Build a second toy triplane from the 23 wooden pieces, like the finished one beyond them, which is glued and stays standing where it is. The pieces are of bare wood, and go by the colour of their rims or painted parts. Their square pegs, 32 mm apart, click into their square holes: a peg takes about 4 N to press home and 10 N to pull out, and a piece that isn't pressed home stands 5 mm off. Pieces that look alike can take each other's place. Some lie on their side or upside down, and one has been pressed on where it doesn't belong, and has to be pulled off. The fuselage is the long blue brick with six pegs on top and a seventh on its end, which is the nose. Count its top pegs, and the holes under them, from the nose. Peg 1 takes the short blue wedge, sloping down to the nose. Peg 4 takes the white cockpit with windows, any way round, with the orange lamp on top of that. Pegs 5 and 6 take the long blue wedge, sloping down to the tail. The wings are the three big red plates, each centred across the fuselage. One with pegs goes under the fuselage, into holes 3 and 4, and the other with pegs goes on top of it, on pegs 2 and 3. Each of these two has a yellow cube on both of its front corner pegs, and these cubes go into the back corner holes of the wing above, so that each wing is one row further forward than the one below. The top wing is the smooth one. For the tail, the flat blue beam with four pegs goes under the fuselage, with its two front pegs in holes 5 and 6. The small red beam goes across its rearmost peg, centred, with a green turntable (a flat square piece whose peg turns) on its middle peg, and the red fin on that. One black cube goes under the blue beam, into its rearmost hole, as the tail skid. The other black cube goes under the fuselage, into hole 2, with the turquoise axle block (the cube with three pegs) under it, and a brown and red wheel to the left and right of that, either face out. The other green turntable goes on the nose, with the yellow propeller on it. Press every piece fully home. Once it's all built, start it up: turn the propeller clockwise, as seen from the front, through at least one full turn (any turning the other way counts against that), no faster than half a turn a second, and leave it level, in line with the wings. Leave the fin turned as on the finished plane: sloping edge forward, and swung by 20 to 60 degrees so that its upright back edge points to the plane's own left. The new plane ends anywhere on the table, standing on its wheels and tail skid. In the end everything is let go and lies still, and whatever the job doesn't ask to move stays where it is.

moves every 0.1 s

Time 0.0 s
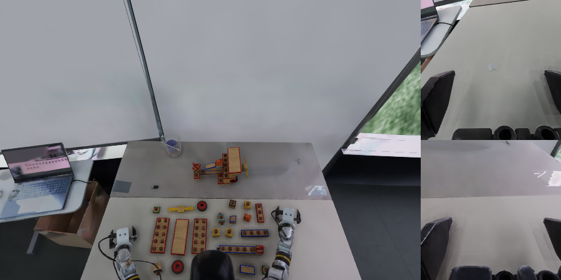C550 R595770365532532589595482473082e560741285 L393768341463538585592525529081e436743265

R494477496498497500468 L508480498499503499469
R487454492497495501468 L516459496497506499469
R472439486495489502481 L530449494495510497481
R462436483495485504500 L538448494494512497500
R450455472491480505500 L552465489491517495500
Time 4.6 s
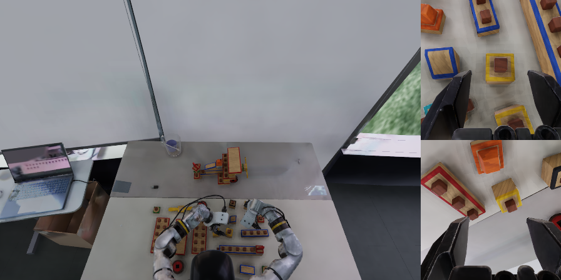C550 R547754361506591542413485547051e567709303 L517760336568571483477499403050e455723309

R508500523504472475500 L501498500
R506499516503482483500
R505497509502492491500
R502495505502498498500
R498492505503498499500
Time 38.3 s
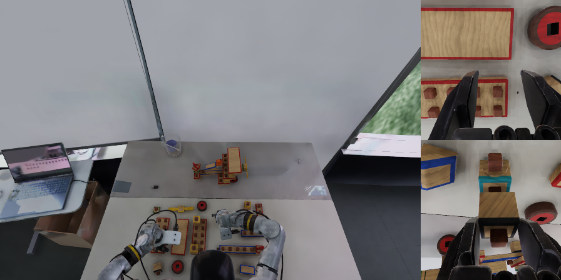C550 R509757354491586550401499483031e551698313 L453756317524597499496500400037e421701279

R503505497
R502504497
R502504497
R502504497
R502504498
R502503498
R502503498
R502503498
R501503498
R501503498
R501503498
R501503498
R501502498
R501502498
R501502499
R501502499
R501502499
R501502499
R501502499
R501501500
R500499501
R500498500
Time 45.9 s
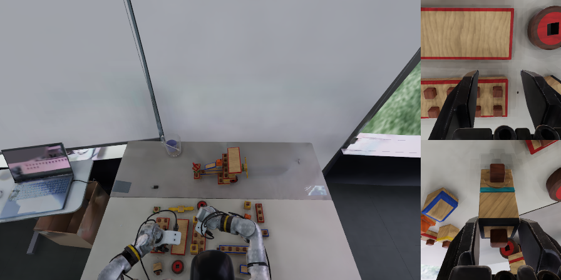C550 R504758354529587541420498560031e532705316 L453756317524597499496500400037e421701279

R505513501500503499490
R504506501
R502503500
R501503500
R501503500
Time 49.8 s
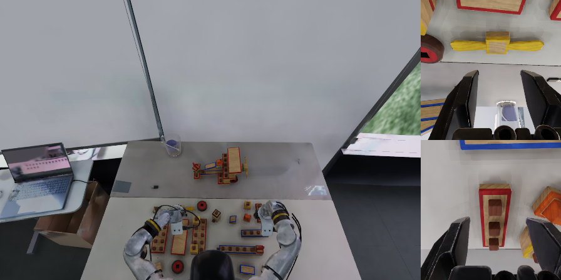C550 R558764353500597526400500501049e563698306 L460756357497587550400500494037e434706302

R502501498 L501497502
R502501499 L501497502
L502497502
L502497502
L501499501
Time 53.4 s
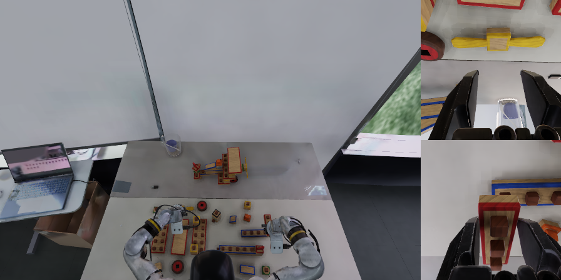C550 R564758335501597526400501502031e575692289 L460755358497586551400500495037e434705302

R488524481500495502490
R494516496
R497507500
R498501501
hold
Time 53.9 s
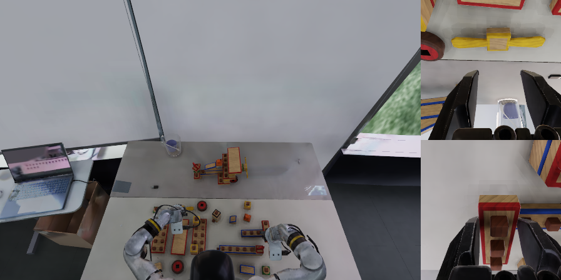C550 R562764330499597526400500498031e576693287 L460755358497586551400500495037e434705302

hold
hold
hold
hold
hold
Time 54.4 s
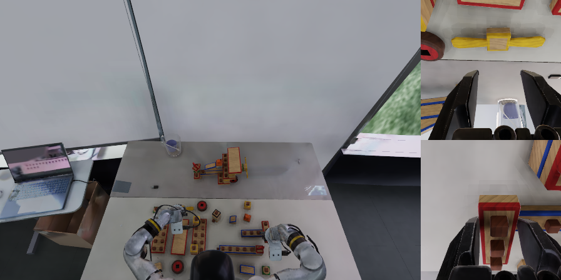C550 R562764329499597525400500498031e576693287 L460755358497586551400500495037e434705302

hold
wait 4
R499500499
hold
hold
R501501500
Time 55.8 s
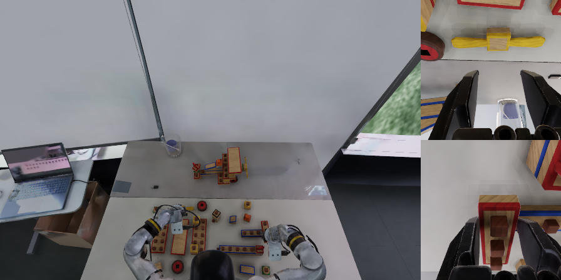C550 R561764330499597526400500498031e576693287 L460755358497586551400500495037e434705302

R500502498
R500503497
R500502497
R500502498
R501502498
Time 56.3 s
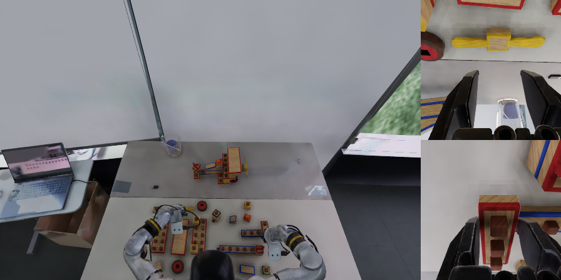C550 R561764330499597526400500498031e576693287 L460755358497586551400500495037e434705302

R501502498
R501502498
R500501498
R500501497
R500501498
R500501498
R500501498
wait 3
R500504497498500500490
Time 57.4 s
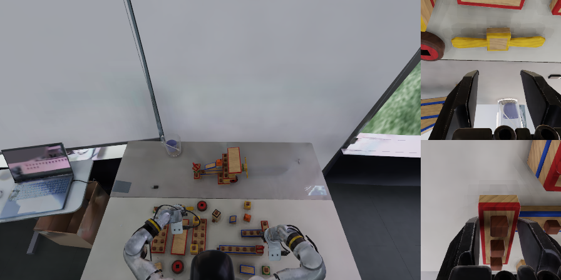C550 R561765330499596526400500498031e576694287 L460755358497586551400500495037e434705302

R500508495
R500511493497500500490
R500509498
R500508497
R500504499
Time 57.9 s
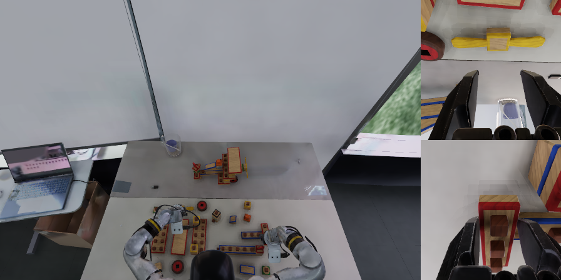C550 R561767328500597524400500498031e576694287 L460755358497586551400500495037e434705302

R500504499
R501504499
R500504499
R500499503501500500490
R500495508503500500490
R500495507
R500496507
R499496508503500500490
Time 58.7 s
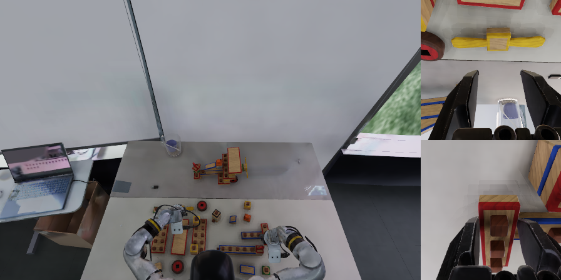C550 R561767328500597524400500498031e576694287 L460755358497586551400500495037e434705302

R499496508503500500490
R500496507503500500490
R499496507503500501490
R499496507
R500496506
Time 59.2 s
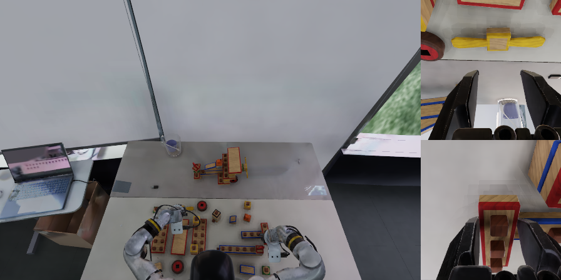C550 R561767328499597524400500498031e576694288 L460755358497586551400500495037e434705302

R500497504
R500499502
hold
hold
hold
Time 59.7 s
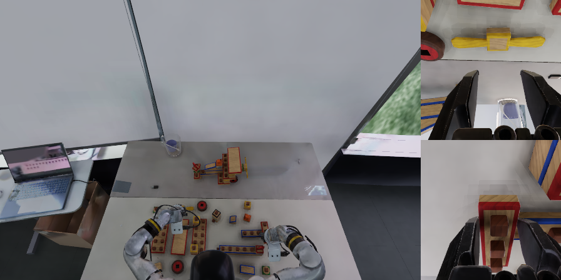C550 R561766329499597526400500498031e576694288 L460755358497586551400500495037e434705302

hold
R500501500
R500502499
R500502499500500500516
R500502499499500500516
R499502498499500500513
R500502498
R499502498
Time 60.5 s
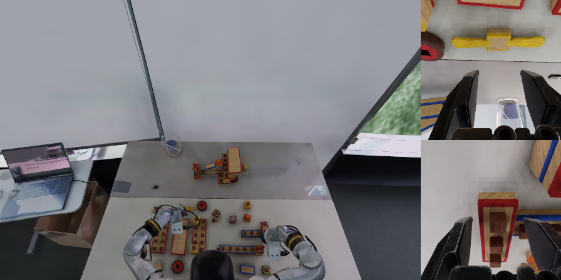C550 R561767330499596526400500498045e576694287 L460755358497586551400500495037e434705302

R499502498
R500502498
R500490496
R499478493
R496459487
R493447483498500501505
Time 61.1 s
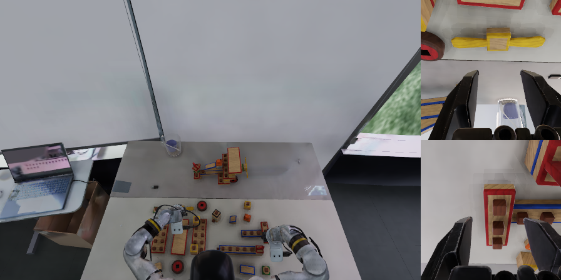C550 R562757327501596527400501499046e577691282 L460755358497586551400500495037e434705302

R489446469495501502500
R487451459493502502500
R483474445491503503500
R480493438490503503500
R483524446492502502500
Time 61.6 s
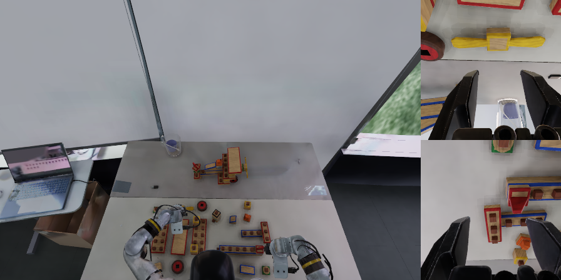C550 R559743307501598519400500507049e578690266 L460755358497586551400500495037e434705302

R485544458493501502500
R492561471495500500500
R496566477496501500500
R498544486
R499521492
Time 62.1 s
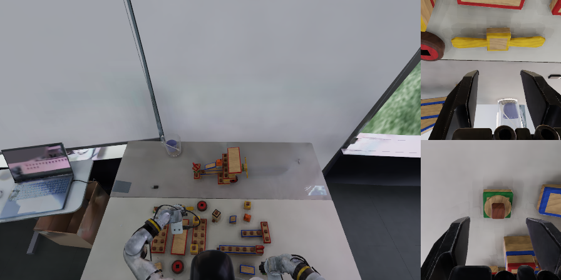C550 R557764297501599514400500508049e579691265 L460755358497586551400500495037e434705302

R499505496
R499503496
R499502495
R499502495
R499502496
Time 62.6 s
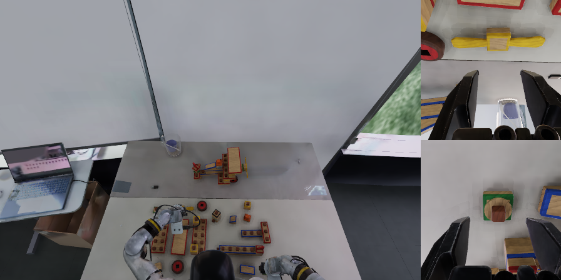C550 R557765297501599514400500509049e579691265 L460755358497586551400500495037e434705302

R499501497
hold
hold
hold
R500505501
R500509502
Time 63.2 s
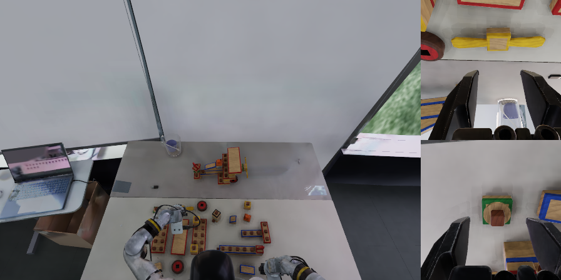C550 R556766296500599512400499508049e579691266 L460755358497586551400500495037e434705302

R500511502
R502510503
R501509503
R502507502
R501506502
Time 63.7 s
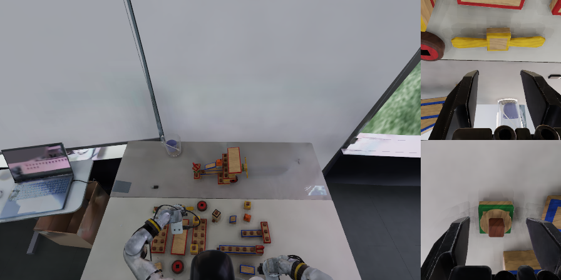C550 R556770297500599512400499508049e579691271 L460755358497586551400500495037e434705302

R502507502
R501505502
R502503501
hold
R501500500501500500460
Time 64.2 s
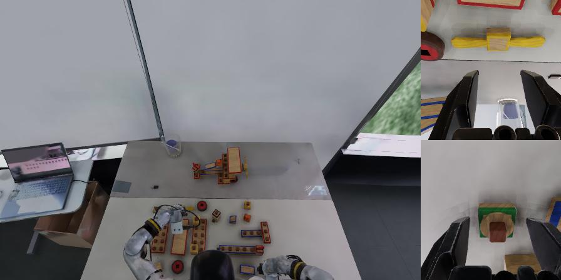C550 R556771297500599513400499508042e579692273 L460755358497586551400500495037e434705302

R501500500500500500460
R501500500500500500464
R500500500500500500471
R500500500500501500471
R500500500500501500471
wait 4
R500481503
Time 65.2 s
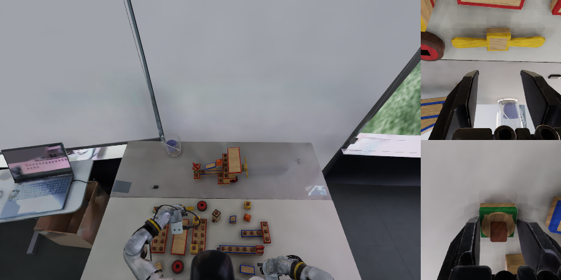C550 R556771297501599513400499509030e579692272 L460755358497586551400500495037e434705302

R501463507
R500443514500498500490
R501434518499496500490
R504439536500495500490
R506449551500494501490
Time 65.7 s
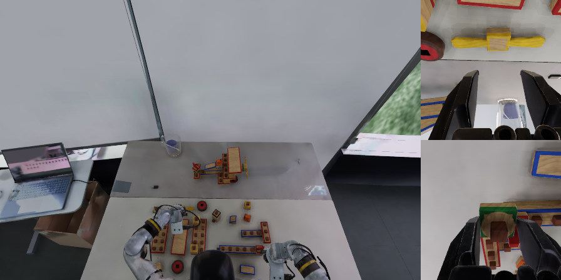C550 R558749307502599512400501506030e578691269 L460755358497586551400500495037e434705302

R509472566501495501490
R512488573503496502490
R513518566504497501490
R516538557504498499490
R514538538505500499490
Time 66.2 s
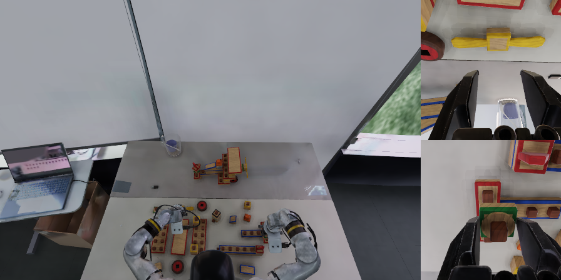C550 R559755330499600508400499498030e573691293 L460755358497586551400500495037e434705302

R509526527507501499490
R506509516506501499490
R501500512505500499490
R501497508503500500490
R501497506
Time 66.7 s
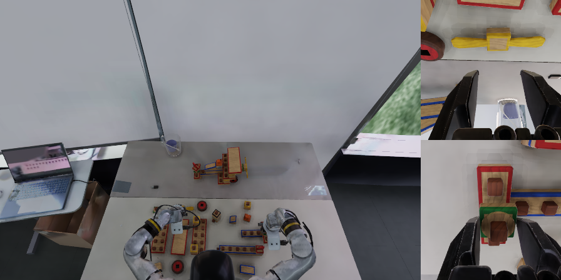C550 R561761334499599512400499498030e572694296 L460755358497586551400500495037e434705302

R501497505
R501497505
R501497505
R501497504
R500498502
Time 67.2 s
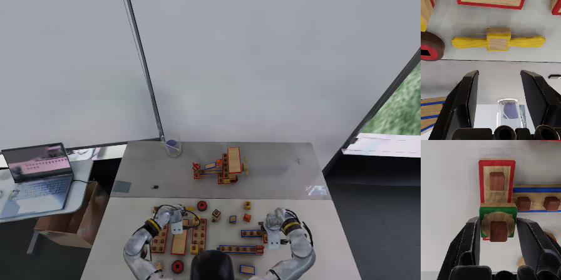C550 R561760336499599513400500499030e572694296 L460755358497586551400500495037e434705302

hold
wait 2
R500500500501500499490
R501500499
R500500500
hold
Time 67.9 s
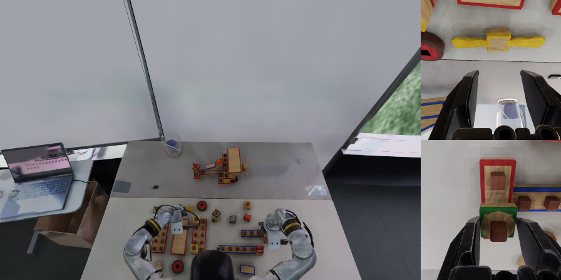C550 R561760336500599514400500498030e572694296 L460755358497586551400500495037e434705302

R500502500
R499502500
R499503499
R500503499
R500503499
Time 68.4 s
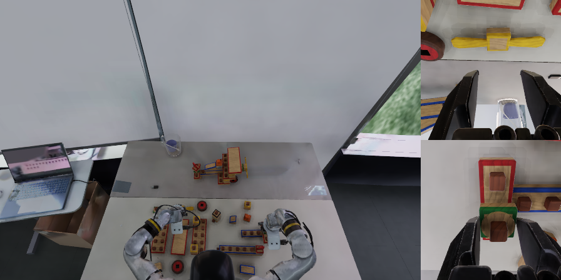C550 R561761336500599514400500498030e572695296 L460755358497586551400500495037e434705302

R500502499499499500490
R501502498
R501503498
R500502498
hold
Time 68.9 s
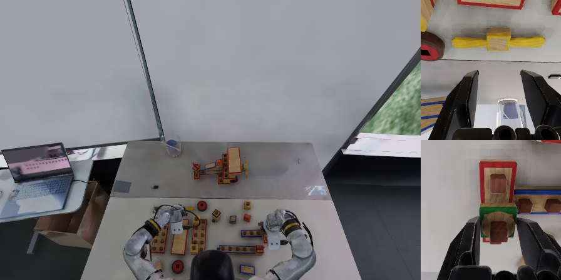C550 R561761335500599514400500498030e572695296 L460755358497586551400500495037e434705302

hold
hold
hold
R501504498499500499490
R501508496498500499490
R501510495
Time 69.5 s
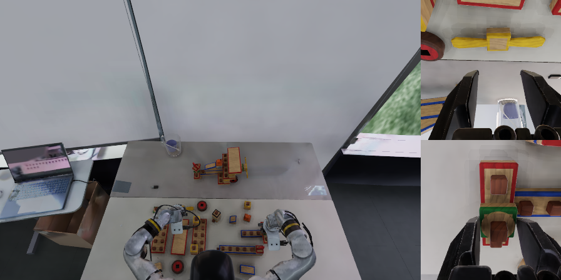C550 R561762335500599514400500498030e572695296 L460755358497586551400500495037e434705302

R501510495498499500490
R501509494497499500490
R501508494497499500490
R501507494497500499490
R501507494497500499490
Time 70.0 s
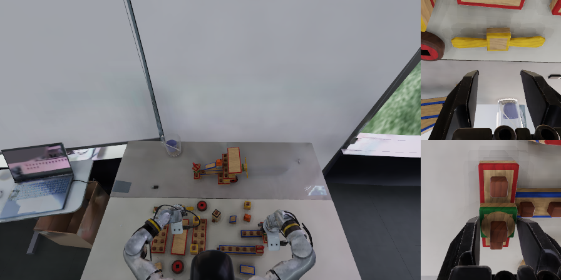C550 R561763335499599514400500498030e572695296 L460755358497586551400500495037e434705302

R501507494497499499490
R500502498499500499490
R499498501500500500490
R499498501
hold
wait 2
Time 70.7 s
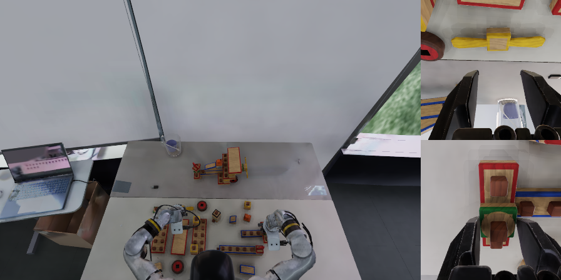C550 R561763335500599514400500498030e572695296 L460755358497586551400500495037e434705302

hold
R500503498
R500505496498500500490
R500507494
R501509492496500499490
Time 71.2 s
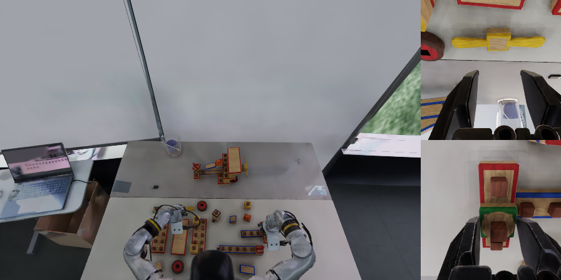C550 R561763335500599514400500498030e572696296 L460755358497586551400500495037e434705302

R501508493497500497490
R501507493497500495490
R501507493499499497490
R501506494501499500490
R501506494500499503490
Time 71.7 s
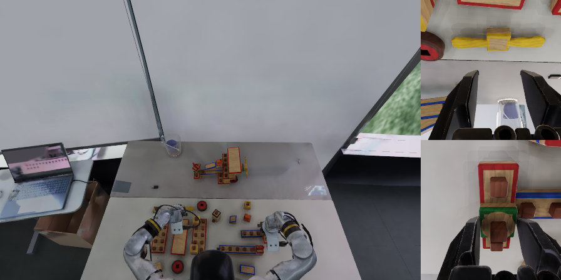C550 R561763335501599516400501499030e572695296 L460755358497586551400500495037e434705302

R501507494499499504490
R502507494496499503490
R501507494494499503490
R501507494492499501490
R500506493491499499490
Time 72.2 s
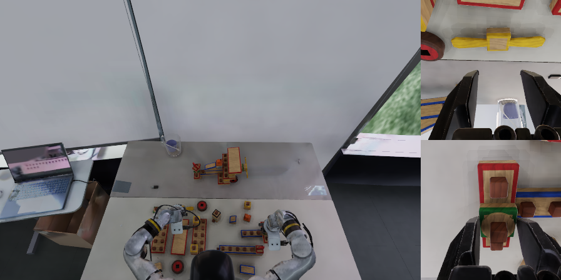C550 R561763336497599514400497498030e572696296 L460755358497586551400500495037e434705302

R501506492493499496490
R501506492495500495490
R501506491498500495490
R502506492500500495490
R501506492500499499490
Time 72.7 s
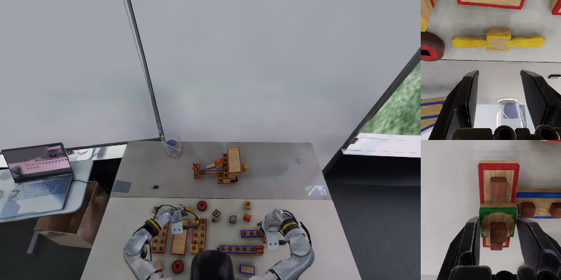C550 R561763336502599514400503498030e571696297 L460755358497586551400500495037e434705302

R501507492498500503490
R501502497499499503490
R500497501501499501490
R500497500
R500498500
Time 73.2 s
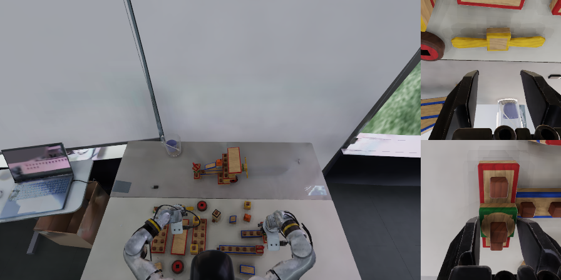C550 R561763335500599514400500498030e572695296 L460755358497586551400500495037e434705302

R500498501
R500498501
R500498501
R500498501
R500498501
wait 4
R500502500
R500504500
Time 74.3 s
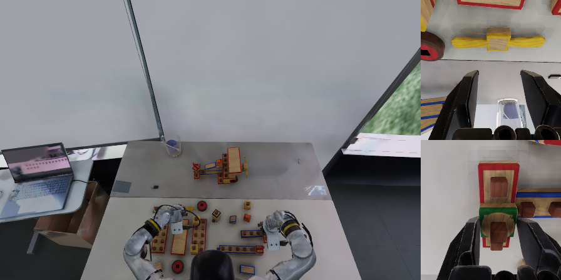C550 R561763335500599515400500498030e572695296 L460755358497586551400500495037e434705302

R500503500500500500515
R500503499500500500515
R500503499499500500513
R500503499
R501503498
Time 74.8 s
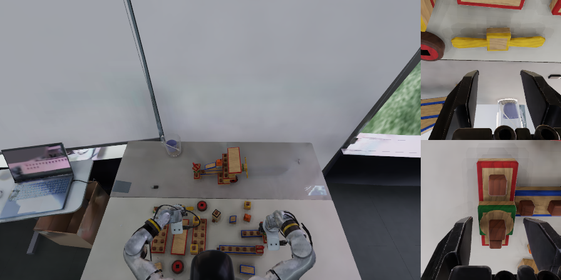C550 R561763336500599515400501498044e572695296 L460755358497586551400500495037e434705302

R501502498
hold
R499489498500500500505
R499477497500501500505
R487460506505506500500
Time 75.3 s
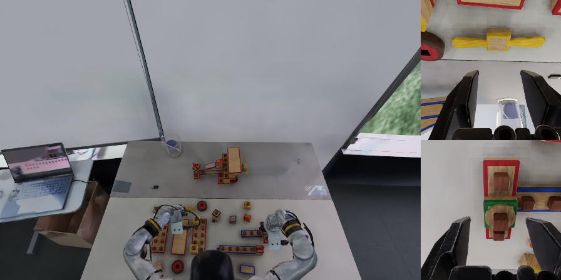C550 R562760335501599516400502498048e572694295 L460755358497586551400500495037e434705302

R476451514510512500500
R462459524516518500500
R456472529519523499500
R456499531520524498500
R460518531521523498500
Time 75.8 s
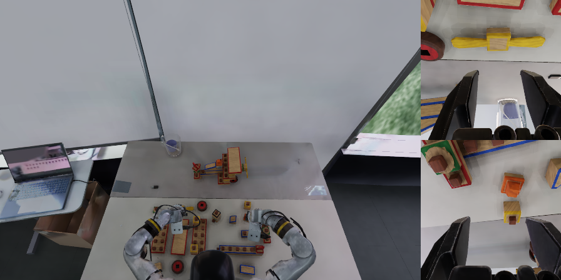C550 R547746345511592537403503522049e570690296 L460755358497586551400500495037e434705302

R477541522515516499500
R493553514510509499500
R502535508506504499500
R502512507505502499500
R502497506503501499500
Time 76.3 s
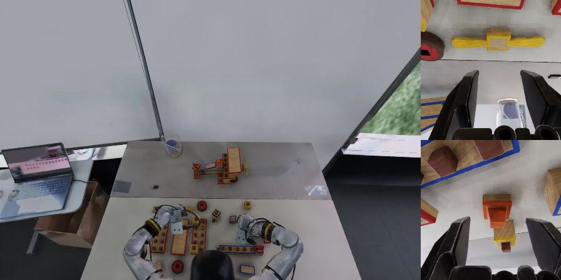C550 R541764350518587546407500536049e565700305 L460755358497586551400500495037e434705302

R500498503
R499499502
R499498501
R499498501
R499498501
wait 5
R502506504
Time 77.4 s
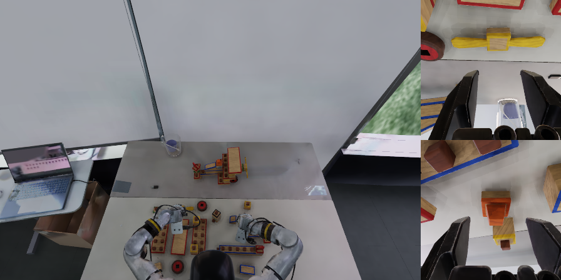C550 R541763350518587547407500536049e565700305 L460755358497586551400500495037e434705302

R503511506
R504514507
R505514505
R504511504500500500500
R503509503
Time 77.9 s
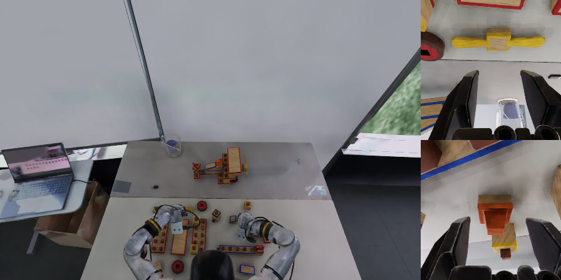C550 R542767353518586547407499536049e563702306 L460755358497586551400500495037e434705302

R503509502
R503510503
R503510502
R503508501
R502505500
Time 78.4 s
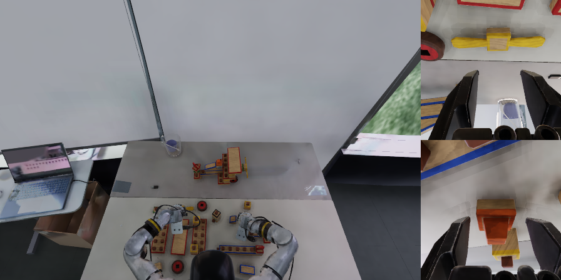C550 R542770355517586548407499536049e562704307 L460755358497586551400500495037e434705302

R501504499
R501503498499500500460
R501503498499500500460
R501503498499500500465
R501503498499500499470
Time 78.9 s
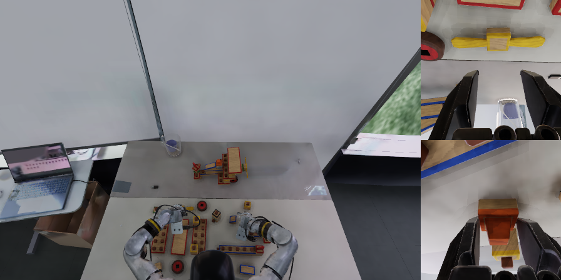C550 R542770355517586548406499535030e562704307 L460755358497586551400500495037e434705302

R501503498499500500470
R501502498500500500470
R501502498
R501502498
R501502498
R501502498
R501502498
R501502498
R501502498
R501502498
R501502498
R501502498
R501502498
R501502498
R501502498
R495487495499495500490
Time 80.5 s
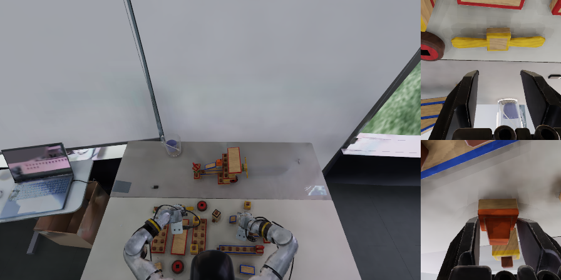C550 R543770355517586548406499535030e563703306 L460755358497586551400500495037e434705302

R489472492500491500490
R474458484500478500490
R461452478501469501490
R455459472501463501490
R454468470500462501490
